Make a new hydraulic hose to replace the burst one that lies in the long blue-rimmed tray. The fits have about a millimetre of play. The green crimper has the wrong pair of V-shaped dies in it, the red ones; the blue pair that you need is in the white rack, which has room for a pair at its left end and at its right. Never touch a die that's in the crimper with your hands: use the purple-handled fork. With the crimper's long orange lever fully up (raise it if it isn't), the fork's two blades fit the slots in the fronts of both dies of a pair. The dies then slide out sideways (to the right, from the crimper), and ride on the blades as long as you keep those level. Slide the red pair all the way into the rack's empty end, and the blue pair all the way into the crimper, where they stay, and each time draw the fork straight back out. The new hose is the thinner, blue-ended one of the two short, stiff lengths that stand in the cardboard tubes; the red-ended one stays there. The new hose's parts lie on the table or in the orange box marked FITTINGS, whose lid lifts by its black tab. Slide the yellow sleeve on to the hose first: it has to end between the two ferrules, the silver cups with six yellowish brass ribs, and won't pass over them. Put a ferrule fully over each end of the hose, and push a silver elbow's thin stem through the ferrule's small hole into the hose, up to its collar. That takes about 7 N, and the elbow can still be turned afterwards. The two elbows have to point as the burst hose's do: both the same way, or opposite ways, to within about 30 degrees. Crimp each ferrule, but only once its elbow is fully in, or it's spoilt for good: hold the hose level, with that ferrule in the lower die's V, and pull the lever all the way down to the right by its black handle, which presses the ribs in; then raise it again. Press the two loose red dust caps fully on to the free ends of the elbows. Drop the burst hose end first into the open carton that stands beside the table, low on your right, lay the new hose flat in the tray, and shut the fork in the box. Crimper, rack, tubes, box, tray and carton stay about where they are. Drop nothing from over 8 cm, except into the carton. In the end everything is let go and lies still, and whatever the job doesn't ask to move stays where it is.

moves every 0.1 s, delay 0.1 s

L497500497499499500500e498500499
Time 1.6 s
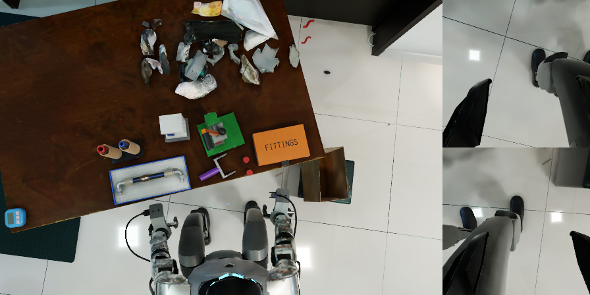C584 R558853223498594533599506490077e553766193 L450851212497593536598495520077e461763182

L488499488498497499500e494498495
L475496475495494497500e487496489
L462491462494490495500e481493482
L452484455494487493500e476488478
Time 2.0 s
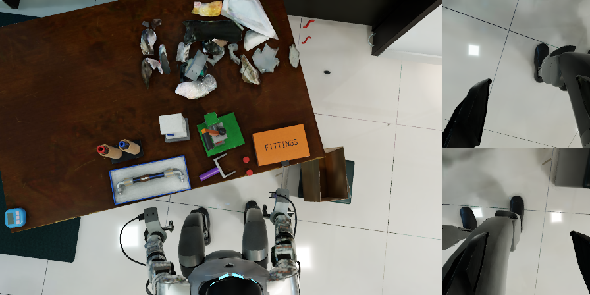C584 R558853223498594533599506490077e553766193 L442849203497595531596495526077e457761179

L447474452495484492500e473484476
L442462451496483491500e471478473
L442449455499483491500e471472471
L444437465503484491500e472467474
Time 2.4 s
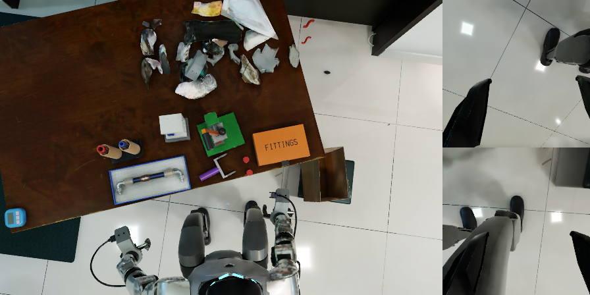C584 R558853223498594533599506490077e553766193 L421837185500597525589488544077e447754170

L448426477507486491500e473462477
L455417491509489492500e475458482
L464412503511493492500e478456486
L476412516512497491500e482456491
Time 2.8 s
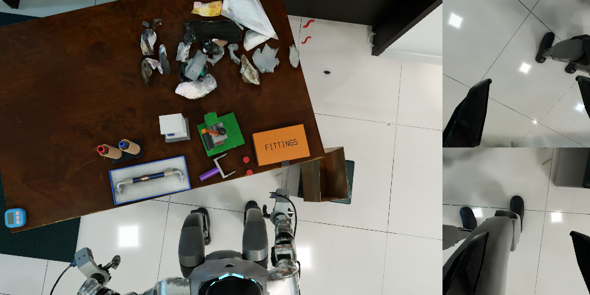C584 R558853223498594533599506490077e553766193 L404813178505595530582479553077e439742163

L486415526513500490500e485458498
L496422530512502490500e489461501
L504432531511503491500e492466503
L509444530509504492500e495473504
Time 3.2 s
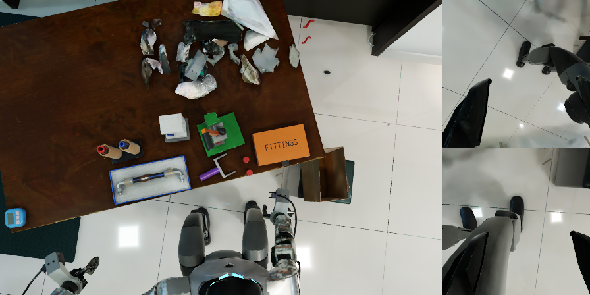C584 R558853223498594533599506490077e553766193 L399785185515590541580464549077e433727162

L509457525507504493500e496480505
L506472518505503495500e497488505
L502485509503501498500e499494503
L499493504
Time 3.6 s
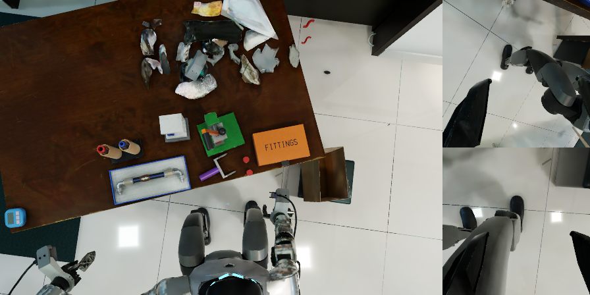C584 R558853223498594533599506490077e553766193 L402772192524585546579455542077e432721163

L498495502
L498496501
L498496502
L497496501
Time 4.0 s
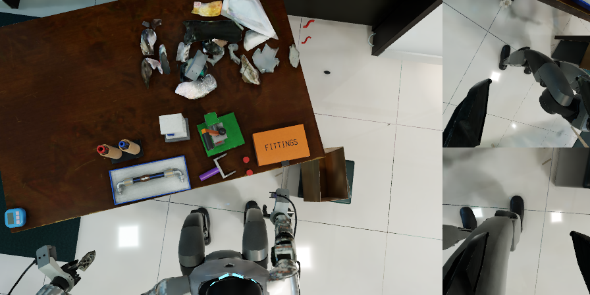C584 R558853223498594533599506490077e553766193 L402771193525585547579454541077e432720163

L497497501
L498497501
L498497502
L498496501
L497496501
L497496501
L497497501
L497496502
L498496502
L498497502
L498497502
L497497501
L497497501
L497497501
L498497501
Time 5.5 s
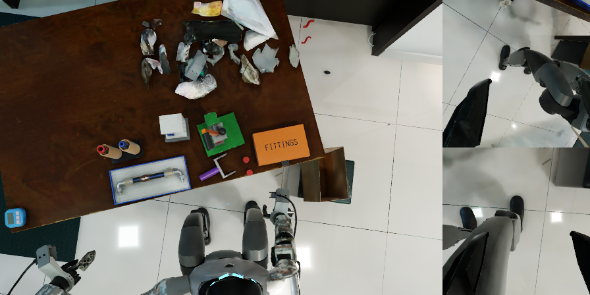C584 R558853223498594533599506490077e553766193 L402771193525585547579454541077e432720163

L498496501
L498496502
L497496501
L497496501
L497496501
L498496502
L498496502
L498497501
L499499501500500501500e500500500
L501503504500504501500e499502502
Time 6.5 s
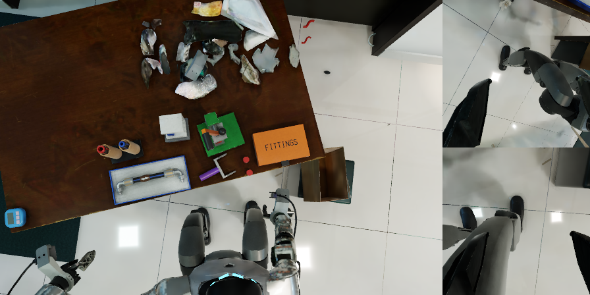C584 R558853223498594533599506490077e553766193 L402771193525585547579454541077e431721163

L504508509499510502500e499505505
L508514512497516503500e498508509
L511518516495522504500e498509511
L514520520495527506500e497511515
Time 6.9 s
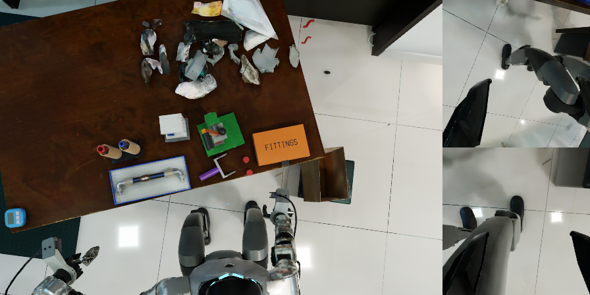C584 R558853223498594533599506490077e553766193 L405774197529585543584456530077e431723165

L515521522495531508500e497511517
L516520527496536510500e498511520
L517518532496539511500e498510524
L517514534497542513500e499509526
